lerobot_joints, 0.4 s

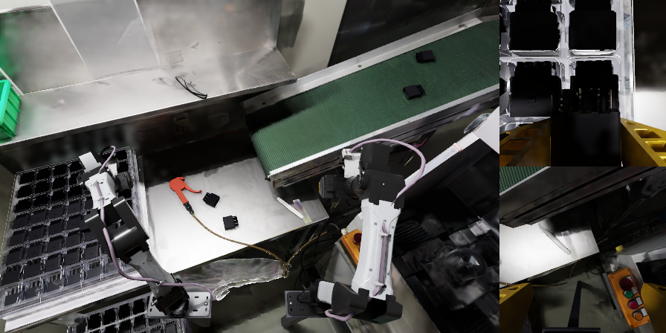R joints -13 76 99 -83 -5 -12, 274 -276 316, 50 -1 -87, 1 -100 2, 94. L joints 37 114 90 -40 9 16, 400 502 106, 45 15 -88, 32 -95 0, 50. Camera -117 21 983, 57 -2 -82, -1 -100 2
{"right_j1.pos": -12.6, "right_j2.pos": 76.0, "right_j3.pos": 98.7, "right_j4.pos": -83.4, "right_j5.pos": -5.1, "right_j6.pos": -11.9, "right_grip.pos": 100, "left_j1.pos": 37.1, "left_j2.pos": 113.5, "left_j3.pos": 90.5, "left_j4.pos": -40.0, "left_j5.pos": 9.3, "left_j6.pos": 16.2, "left_grip.pos": 53}

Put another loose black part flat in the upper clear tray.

{"right_j1.pos": -12.6, "right_j2.pos": 76.0, "right_j3.pos": 98.7, "right_j4.pos": -83.4, "right_j5.pos": -5.1, "right_j6.pos": -11.9, "right_grip.pos": 100, "left_j1.pos": 37.1, "left_j2.pos": 113.5, "left_j3.pos": 90.5, "left_j4.pos": -39.9, "left_j5.pos": 9.5, "left_j6.pos": 16.2, "left_grip.pos": 84}
